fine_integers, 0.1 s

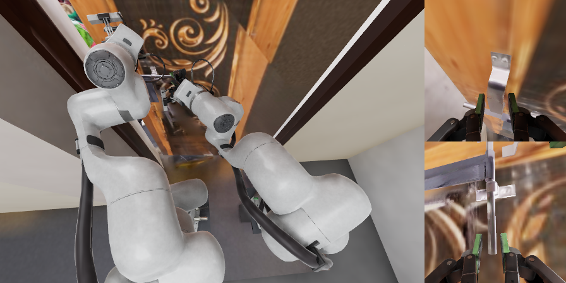R 457 215 1057, 82 50 -28, 33 -1 94, 30. L 467 368 1157, 80 21 -56, 26 -97 0, 37. Camera -87 120 1610, 41 -7 -91, -7 -100 4
45696,21468,105652,12398,18029,14910,2970,46652,36830,115691,-26494,-3433,-14019,3723

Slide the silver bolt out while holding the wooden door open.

45895,21614,105647,12516,17989,14960,2723,46676,36836,115706,-26486,-3432,-14031,3407
